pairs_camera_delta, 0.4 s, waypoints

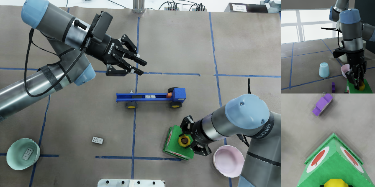R 164 173 669, -25 44 86, 42 85 -31, 41. L 0 -79 548, 86 41 31, -30 89 -33, 29. Camera 807, 1 -35 -94

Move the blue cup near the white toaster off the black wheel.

R: position x=+1 y=-5 z=-14 grip=+17 | L: position x=+0 y=+0 z=+0 grip=-1
